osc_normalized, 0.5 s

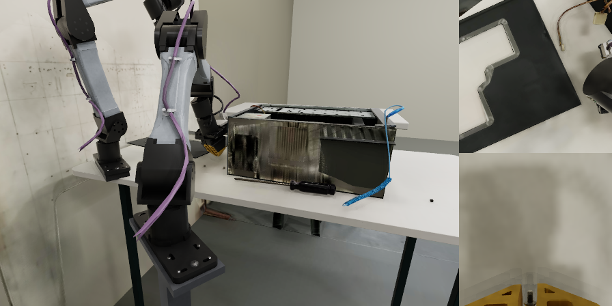R 315 120 26, 34 0 -94, 20 -98 7, 4. L 272 272 326, 47 0 -88, -2 -100 -1, 93. Camera -134 -599 289, 54 78 -30, 82 -57 0

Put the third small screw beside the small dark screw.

[-0.294, -0.191, 0.348, 0.135, -0.227, 0.029, 1.00, 0.000, 0.000, 0.000, 0.000, 0.000, 0.000, -1.00]
